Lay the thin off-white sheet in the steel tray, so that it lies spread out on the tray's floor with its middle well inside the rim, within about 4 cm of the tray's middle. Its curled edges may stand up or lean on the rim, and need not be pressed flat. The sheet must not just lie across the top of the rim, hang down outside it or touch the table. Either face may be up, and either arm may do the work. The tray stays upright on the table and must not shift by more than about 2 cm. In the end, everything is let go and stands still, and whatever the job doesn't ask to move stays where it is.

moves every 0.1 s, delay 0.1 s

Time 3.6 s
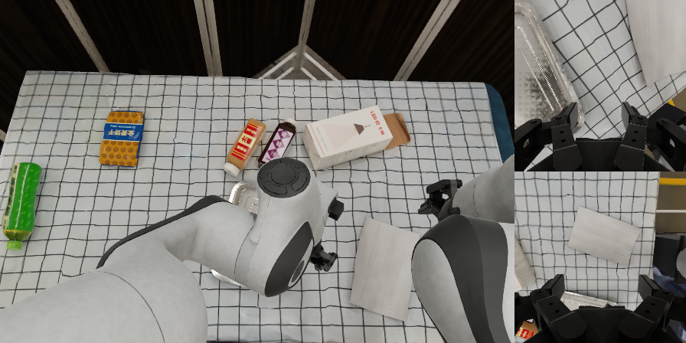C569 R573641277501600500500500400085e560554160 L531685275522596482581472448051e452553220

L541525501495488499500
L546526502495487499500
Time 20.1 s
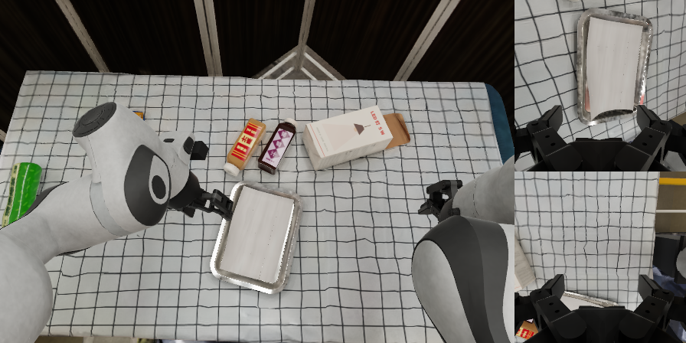C569 R573641277501600500500500400085e560554160 L480677295537592484590461483085e440549211

L492496495498499502500
L494496496
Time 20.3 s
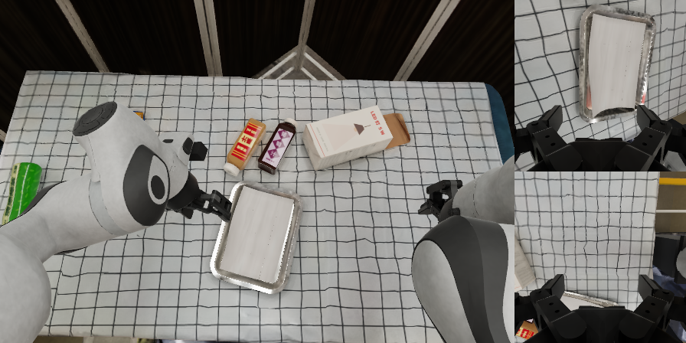C569 R573641277501600500500500400085e560554160 L479677294536592483591462484085e440549211

L497496498
L499498498
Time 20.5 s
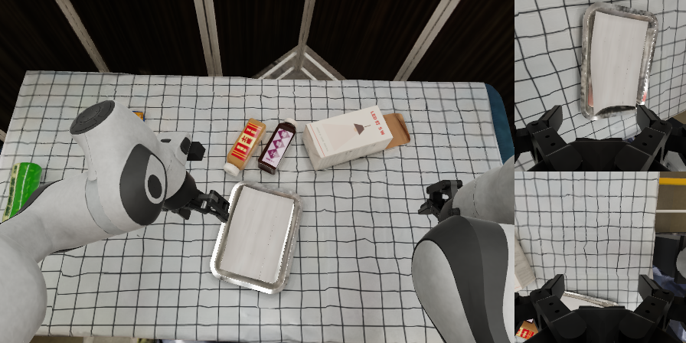C569 R573641277501600500500500400085e560554160 L477677294535592482591462485085e440549210

hold
hold
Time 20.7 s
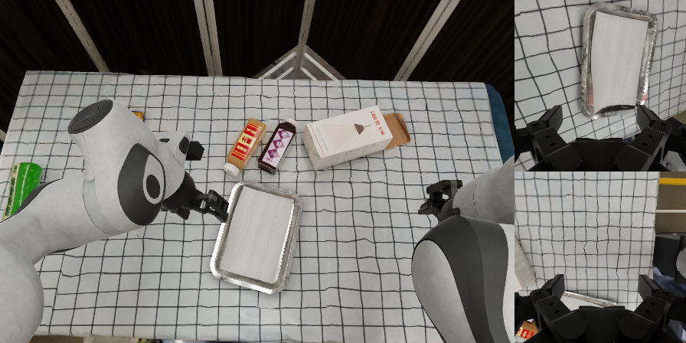C569 R573641277501600500500500400085e560554160 L477676294535592482591462485085e440549210

hold
hold
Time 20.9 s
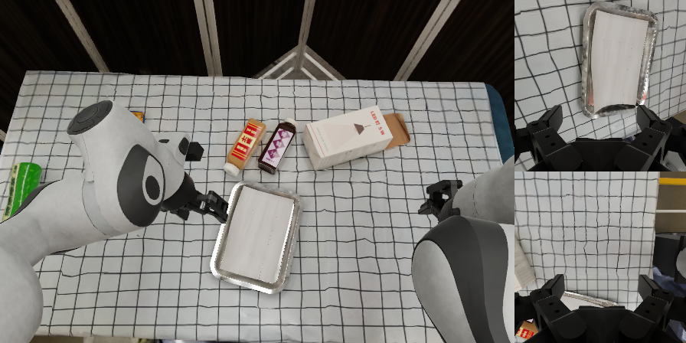C569 R573641277501600500500500400085e560554160 L477676293535592482591462485085e439548209

hold
hold
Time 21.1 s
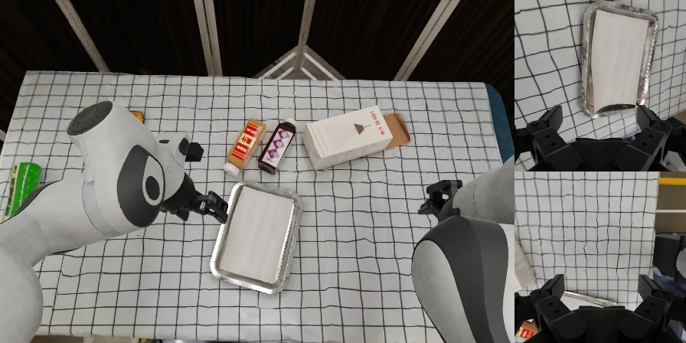C569 R573641277501600500500500400085e560554160 L477676293535592482591462485085e439548209

hold
hold
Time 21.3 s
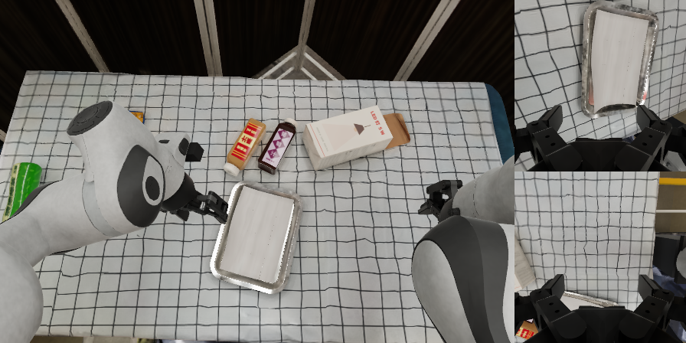C569 R573641277501600500500500400085e560554160 L477676293535592482591462485085e439548209

hold
hold
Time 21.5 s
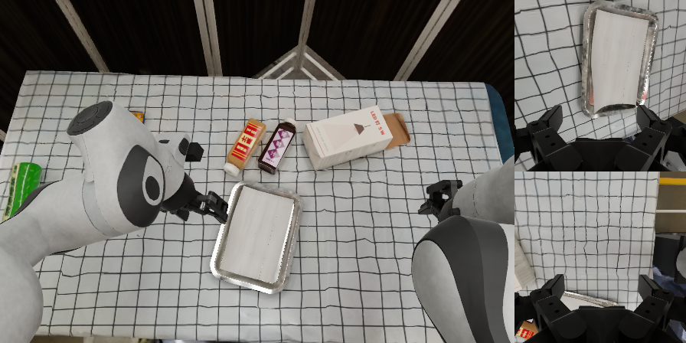C569 R573641277501600500500500400085e560554160 L477676293535592482591462485085e439548209

hold
hold
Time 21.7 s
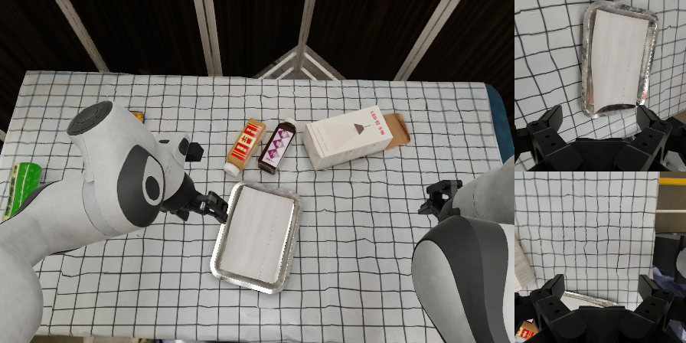C569 R573641277501600500500500400085e560554160 L477676293535592482591462485085e440548209

hold
hold
